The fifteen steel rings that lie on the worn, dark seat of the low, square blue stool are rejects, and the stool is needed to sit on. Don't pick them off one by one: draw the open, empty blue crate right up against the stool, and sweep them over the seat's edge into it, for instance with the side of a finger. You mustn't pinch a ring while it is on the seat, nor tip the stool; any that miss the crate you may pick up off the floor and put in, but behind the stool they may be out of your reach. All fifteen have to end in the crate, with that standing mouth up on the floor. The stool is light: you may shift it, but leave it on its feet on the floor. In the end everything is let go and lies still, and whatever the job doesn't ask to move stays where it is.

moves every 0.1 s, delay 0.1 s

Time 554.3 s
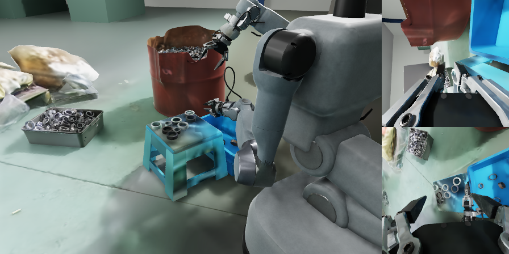C530 R516593547444583498577553535100e637574536 L512643547447531579517595474020e547626396

L438497478501505500500e467491471
L423499478500504502500
L425500479500505501500
L424502479500505501500
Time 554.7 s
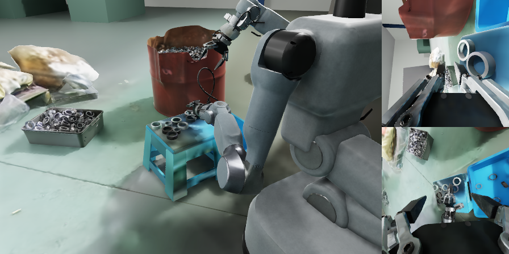C530 R516593547444583498577553535100e637574536 L486643539455531584516595473020e534622386

L422504478499505501500
L423504479499505501500
L421502479500504502500
L424504480500505501500
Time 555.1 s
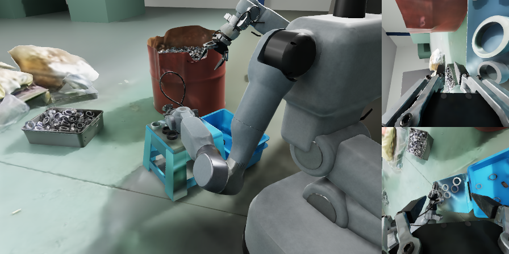C530 R516593547444583498577553535100e637574536 L457644531463531588512595472020e518615381

L425506480499505501500
L441504484
L459503488500501500500
L484502496
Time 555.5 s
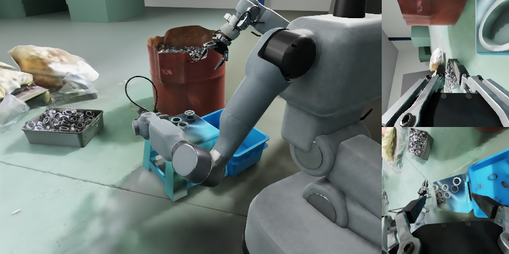C530 R516593547444583498577553535100e637574536 L435645525469530590510595471020e508609381

L491501497
hold
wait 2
L502510503500501500500
L505521506500503500500
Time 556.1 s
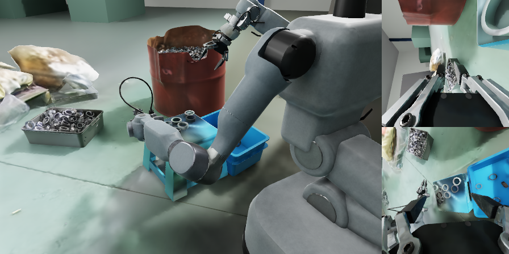C530 R516593547444583498577553535100e637574536 L433646525469530590510595472020e507609383

L523521513
L538515519
L554505526
L559503526
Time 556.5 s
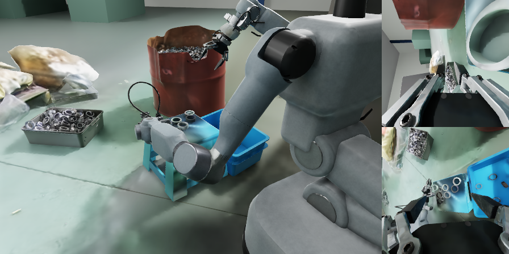C530 R516593547444583498577553535100e637574536 L444652532470531590510595471020e511612386

L562500528
L563500528
L563500528500501500500
L565501527
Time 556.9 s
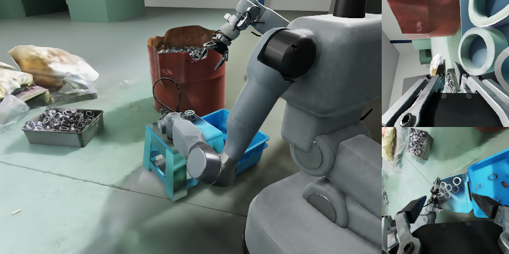C530 R516593547444583498577553535100e637574536 L466652543468530590509595471020e520618390

L566502528500501498500
L564501527
L564500528500501499500
L563499528
